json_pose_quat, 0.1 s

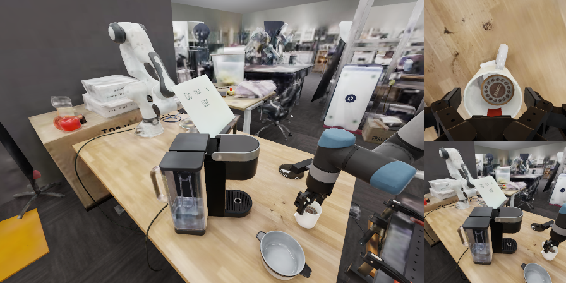R 379 84 73, 0 0 -100, -26 -97 0, 85. Camera 266 594 594, 69 -52 -50, -61 -79 -3
{"arm": {"position": [0.379, 0.084, 0.073], "rotation": [0.000, -0.992, 0.130, -0.002], "gripper": 0.085}}

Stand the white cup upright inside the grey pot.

{"arm": {"position": [0.379, 0.084, 0.072], "gripper": 0.081}}
